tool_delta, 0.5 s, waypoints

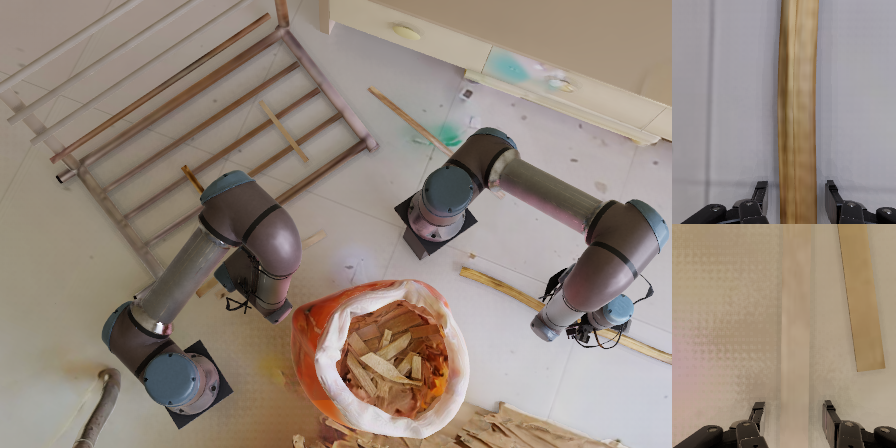R -198 2157 452, 0 100 0, -53 0 85, 50. L 727 2157 271, -1 100 0, -36 0 -93, 50. Camera 2172, 0 97 26, 100 0 0

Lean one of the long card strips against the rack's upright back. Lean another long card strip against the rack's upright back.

R500500502500500500483 L500500500500500500501
